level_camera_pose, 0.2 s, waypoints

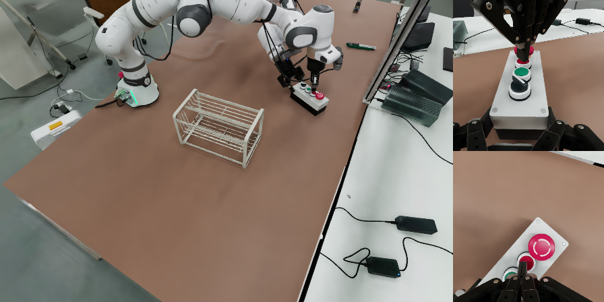R 392 746 896, 17 98 -4, -21 0 -98, 0. L 345 797 962, 50 50 -70, -81 0 -58, 72. Camera 844, -1 81 59, 100 2 0
R598686474517598496479500402000 L586699491550550430419500442072

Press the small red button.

R598688473518598496479500402000 L586699491551550430419500441032
